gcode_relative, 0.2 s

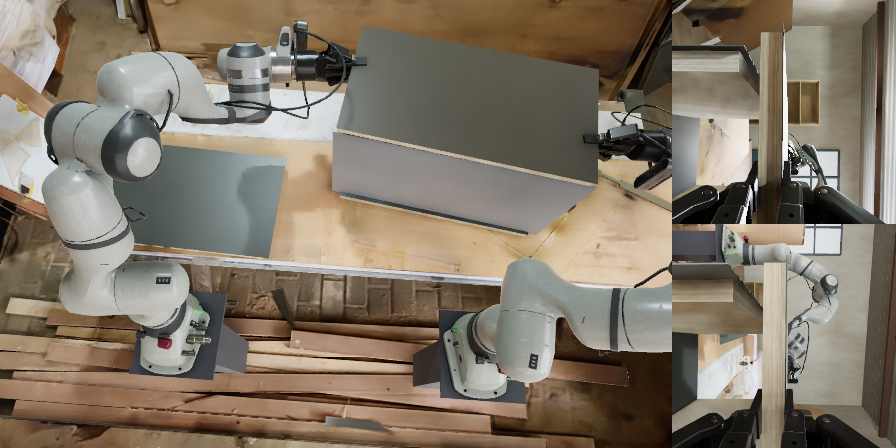R 422 -587 372, -2 100 1, -1 -1 100, 20. L 604 -43 374, 11 -99 -1, 0 -1 100, 20. Camera -193 -21 1274, 37 1 -93, 7 -100 2

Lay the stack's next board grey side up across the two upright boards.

T1 G91 G1 X0.2 Y-2.4 Z-3.9 A0.0 B0.0 C0.0 S0.1
T2 G91 G1 X0.1 Y-2.6 Z-3.8 A0.0 B0.0 C0.0 S0.0
